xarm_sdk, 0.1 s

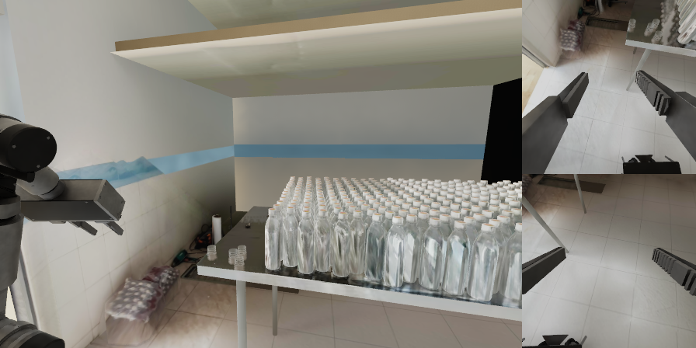R 523 -409 -23, 73 -2 -69, -3 -100 0, 92. L 644 345 297, 71 1 -70, 1 -100 -1, 51. Base. Head 0 10. Camera 119 -1 508, 99 0 -17, 0 -100 -1
right.set_servo_cartesian([523.3, -409.4, -23.0, -179.8, -46.7, -1.7])
right.set_gripper_position(850)
left.set_servo_cartesian([644.4, 344.7, 296.8, -179.4, -45.3, 0.0])
left.set_gripper_position(473)
base.move(0.0, 0.0, 0.0)
head.move(0.0, 9.7)

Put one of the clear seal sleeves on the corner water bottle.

right.set_servo_cartesian([520.9, -409.5, -15.1, -179.8, -46.8, -1.7])
left.set_servo_cartesian([644.8, 345.5, 312.8, -179.7, -44.9, 0.4])
left.set_gripper_position(463)
